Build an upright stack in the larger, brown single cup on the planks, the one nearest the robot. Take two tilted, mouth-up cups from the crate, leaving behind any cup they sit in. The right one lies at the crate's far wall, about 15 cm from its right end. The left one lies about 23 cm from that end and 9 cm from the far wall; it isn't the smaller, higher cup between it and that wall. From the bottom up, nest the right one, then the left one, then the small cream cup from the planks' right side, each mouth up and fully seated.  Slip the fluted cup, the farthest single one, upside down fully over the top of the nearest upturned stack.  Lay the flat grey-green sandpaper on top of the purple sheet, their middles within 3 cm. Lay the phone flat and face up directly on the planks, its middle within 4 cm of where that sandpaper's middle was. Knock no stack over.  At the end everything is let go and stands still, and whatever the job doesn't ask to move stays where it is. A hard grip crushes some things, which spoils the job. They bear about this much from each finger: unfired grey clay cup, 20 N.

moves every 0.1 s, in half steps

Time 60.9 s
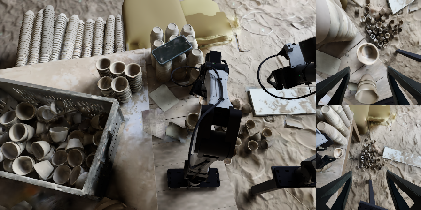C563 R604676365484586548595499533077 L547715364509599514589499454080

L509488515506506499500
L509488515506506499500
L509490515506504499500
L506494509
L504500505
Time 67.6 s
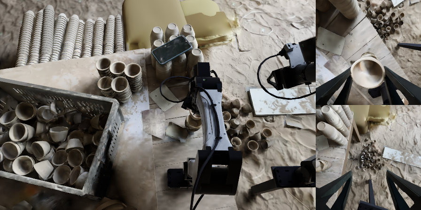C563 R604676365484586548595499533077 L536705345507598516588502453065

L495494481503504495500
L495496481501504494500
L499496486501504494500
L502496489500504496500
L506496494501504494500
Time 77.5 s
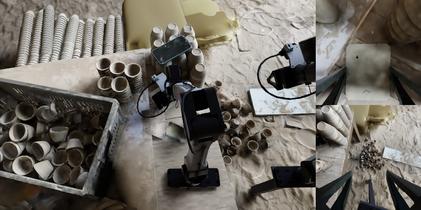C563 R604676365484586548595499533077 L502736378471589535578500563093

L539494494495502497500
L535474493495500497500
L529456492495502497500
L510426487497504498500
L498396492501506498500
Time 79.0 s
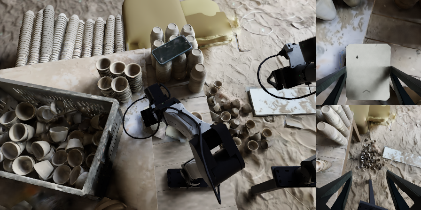C563 R604676365484586548595499533077 L496725350486592536593500537093

L493478477510542504500
L494480482510538504500
L495480485510532504500
L499482490510528504500
L501480498510522504500
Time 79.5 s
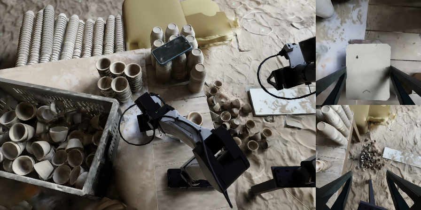C563 R604676365484586548595499533077 L494726344492592538598499522093

L499480502511520502500
L497478501511518502500
L494478499511516502500
L497480498510518504500
L497480501510516504500
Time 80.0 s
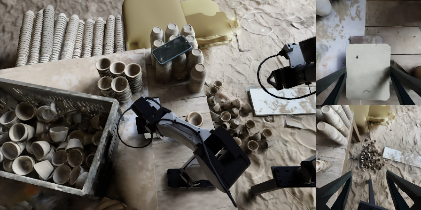C563 R604676365484586548595499533077 L493726341495592539599499516093

L499478506510514504500
L501478510510510504500
L502478513510508504500
L499478513511506502500
L499478513511506502500
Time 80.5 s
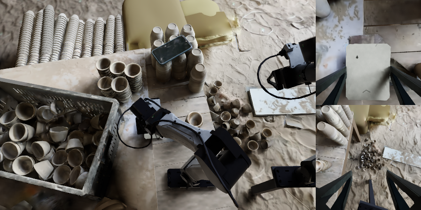C563 R604676365484586548595499533077 L493725341496592540599499512093

L499482513508504502500
L498484511506504501500
L496488510
L496490507
L494492506
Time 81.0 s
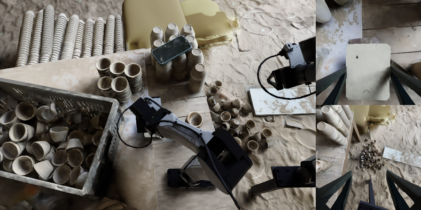C563 R604676365484586548595499533077 L494724342497590543599498510093

L495496504
L497498501
hold
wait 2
L496510502499498502490
L495518504
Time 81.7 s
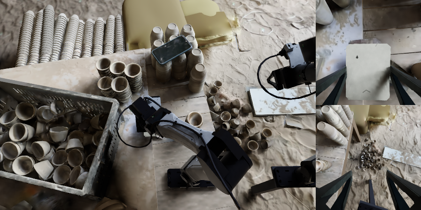C563 R604676365484586548595499533077 L493723342497590543599499510093

L494524506
L496526502
L500530500
L501532498
L504536498
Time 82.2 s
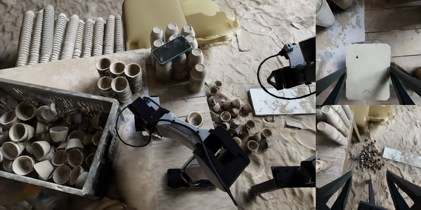C563 R604676365484586548595499533077 L492725344495590544599500510093

L502538497
L505532496
L505526496
L505520496
L506520494497498498514
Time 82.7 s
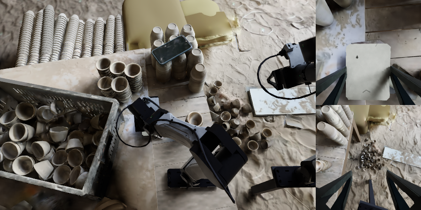C563 R604676365484586548595499533077 L491727344495589545599500510093

L507520493497498498507
L507520493495498497505
L507518493
L503512495
L502506497
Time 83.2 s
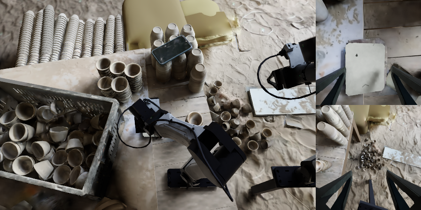C563 R604676365484586548595499533077 L492729344496590543599499511098

hold
hold
hold
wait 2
L500478500
L500458500
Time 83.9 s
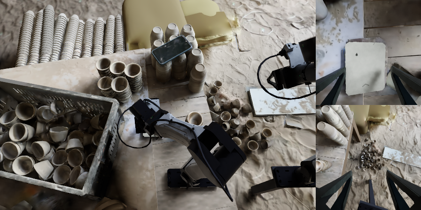C563 R604676365484586548595499533077 L492729343496591542599499511098

L502430508502506501500
L501406517505512503500
L512390538507532504500
L526386549507550504500
L539384562508564502500
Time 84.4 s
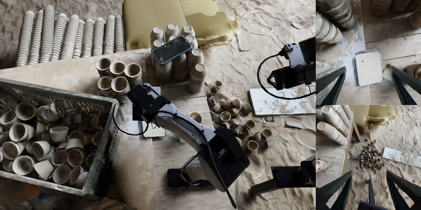C563 R604676365484586548595499533077 L491710351497589546600505497098

L546388566507572500500
L552398576506576499500
L555404586506578499500
L555420597507574500500
L552432603507568500500
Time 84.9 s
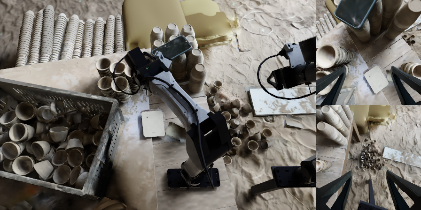C563 R604676365484586548595499533077 L497691371514587548589511455098

L549450608507562497500
L546460613507556497500
L543470613507552497500
L541476612508548498500
L536480598507542497500
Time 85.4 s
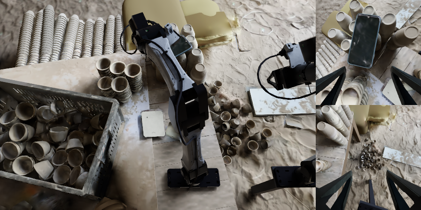C563 R604676365484586548595499533077 L502684398526585546569517429098

L533484579504538498500
L530488554500530496500
L527492536499526494500
L526496507495518492500
L522500490495512490500
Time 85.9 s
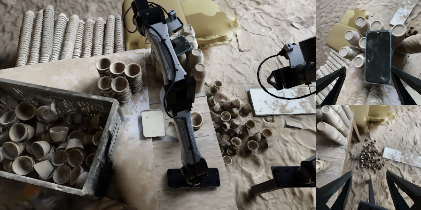C563 R604676365484586548595499533077 L504682412530584545557522421098

L521504478492508490500
L518498485496506491500
L516496489498506492500
L515496491498506492500
L511496493500504493500
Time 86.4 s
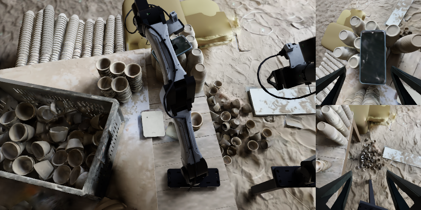C563 R604676365484586548595499533077 L506683410534584542556518419098

L507494497
hold
hold
hold
hold
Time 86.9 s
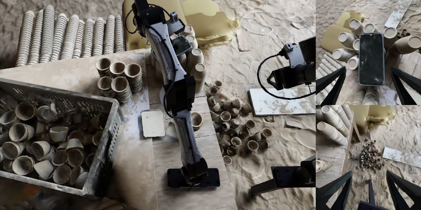C563 R604676365484586548595499533077 L507682410536584542556517419098

hold
L501516503497500501500
L504532505
L505542508497500501500
L505530510501500503500
L504502517510500506500
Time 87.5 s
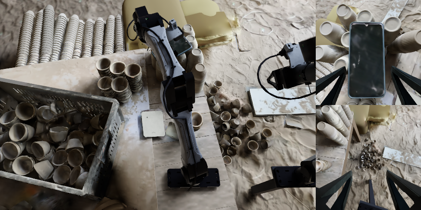C563 R604676365484586548595499533077 L508694409538585535556509417098

L502492515512500507500
L501492510510500506500
L500492512510500506500
L499490509509500505500
L499492509509500505500
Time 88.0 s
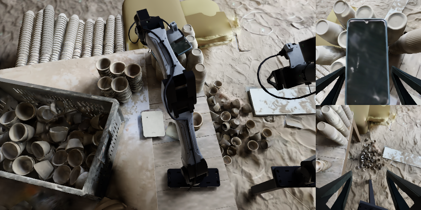C563 R604676365484586548595499533077 L508697410538585536555510417098

L500490507509500505500
L501494506507500504500
L501492506506498506500
L501492506504498505500
L502492504
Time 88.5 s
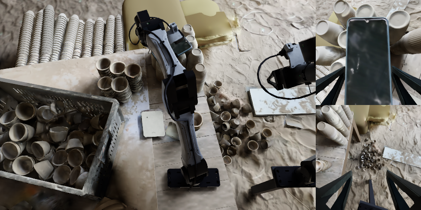C563 R604676365484586548595499533077 L508698410538585538555512417098

L501492503
L501492503
L502492501
L500492500
L498492499
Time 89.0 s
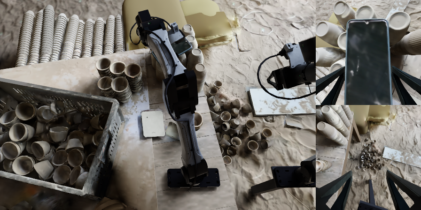C563 R604676365484586548595499533077 L509698411537585538555513417098

L496492500
L496492500
L497494501
L497496501
hold
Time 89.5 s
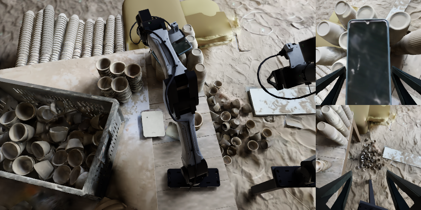C563 R604676365484586548595499533077 L508697411536585538556514418098

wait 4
L499498502503500499494
L500498500503500499494
L500498500503500499488
L501502498500502500488
L501506498498502499488
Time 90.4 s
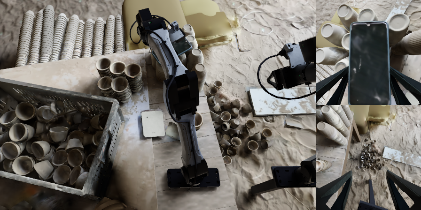C563 R604676365484586548595499533077 L508696411535585540555515418081

L501508498498502499488
L500508500498500499488
L501506503498500499488
L502508501498500499494
L501506503498502499494
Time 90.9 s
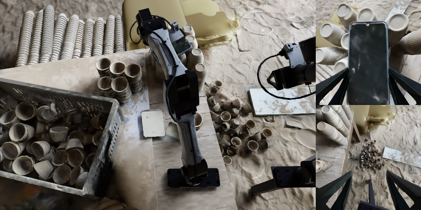C563 R604676365484586548595499533077 L508696411535585539555515418078

L500486496498500499494
L502466492498500499504
L503462476499486497500
L506464464501470498500
L507476439499448497500
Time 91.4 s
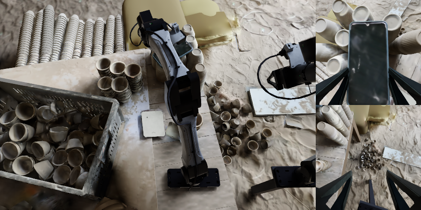C563 R604676365484586548595499533077 L510696405535586537561509422078

L504458437507432500500
L496452439511420505500
L495454450514414504500
L493460454515410502500
L490466452515406502500
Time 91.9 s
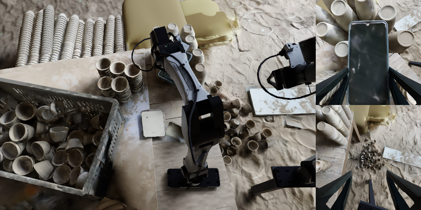C563 R604676365484586548595499533077 L513694386515588545590506456078

L487468449514404504500
L485468448514402504500
L483470447514402504500
L481476444512400503500
L477512453512400503500
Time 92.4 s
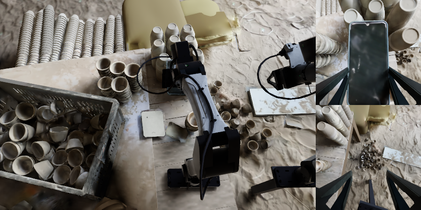C563 R604676365484586548595499533077 L516693371491589545599507507078

L476546462511402505500
L473584483510412504500
L471596505513422506500
L468596529518432509500
L469596542520440510500
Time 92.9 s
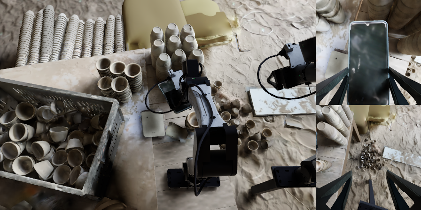C563 R604676365484586548595499533077 L516715363474592531587508548078

L473574544521452511500
L474550543523460512500
L476514539522472514500
L476494535520480513500
L479486527516486512500
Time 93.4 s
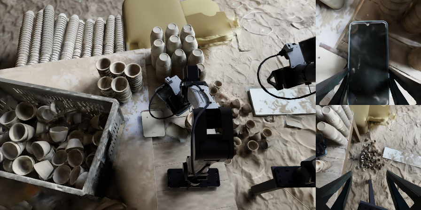C563 R604676365484586548595499533077 L515726367470590530578506562078

L480486518513490513500
L480488513509492512500
L481488512508492514500
L484490511506494513500
L489492507504496509500
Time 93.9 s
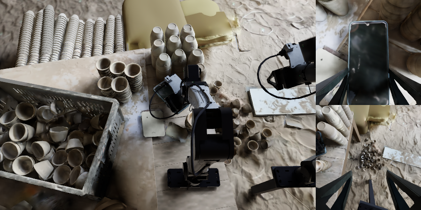C563 R604676365484586548595499533077 L513725369465588532576506565078

L491496504501496506500
L494498501
hold
hold
hold
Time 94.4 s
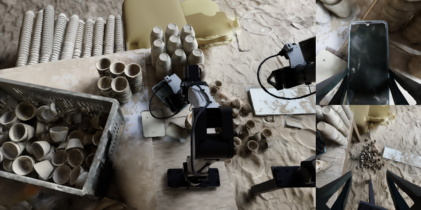C563 R604676365484586548595499533077 L512725369463587532575508566078

L501498503
L501498503
L501496503
L501496503
L501496503
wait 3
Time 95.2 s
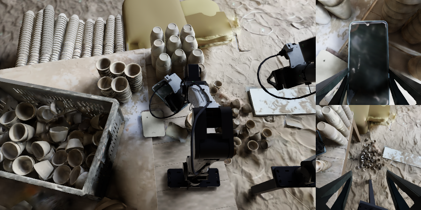C563 R604676365484586548595499533077 L512724369463587532575508566078

hold
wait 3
L500516504
L499530509
L499528509
L499530509
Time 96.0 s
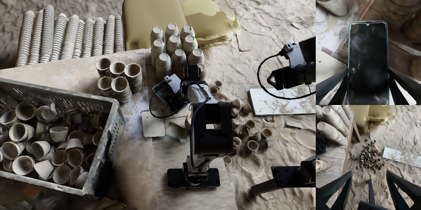C563 R604676365484586548595499533077 L512727370463587531575509566078

L499530506
L501530503
L499534497
L500532493
L500530493
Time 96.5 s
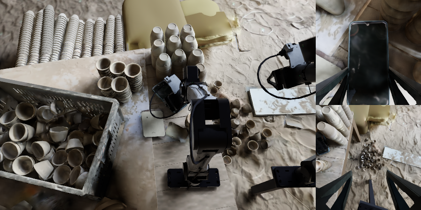C563 R604676365484586548595499533077 L512731372463587532575508566078

L500530493
L500530493
L500530493
L501524491
L501520491
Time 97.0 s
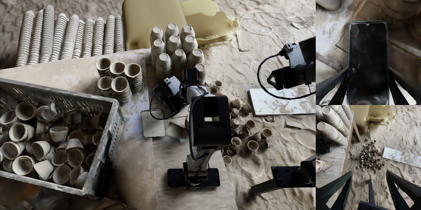C563 R604676365484586548595499533077 L512734372463587533575507566078

L499514490500502500516
L500514488498502499516
L499516486498502499511
L501518479
L501518479494502499500
